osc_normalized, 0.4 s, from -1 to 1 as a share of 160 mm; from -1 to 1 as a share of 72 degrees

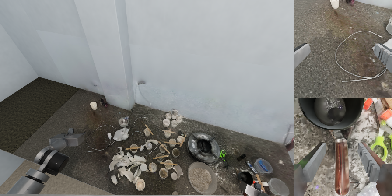R 234 -597 52, 38 -25 -89, -54 -84 0, 39. L 501 445 216, 74 4 -67, 3 -100 -2, 77. Base. Camera 81 -1 956, 71 0 -71, 0 -100 0

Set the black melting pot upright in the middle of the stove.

[-0.004, 0.002, -0.159, -0.001, 0.000, 0.022, 0.03, 0.000, 0.000, 0.000, 0.000, 0.000, 0.000, -0.99, 0.000, 0.000, 0.000]
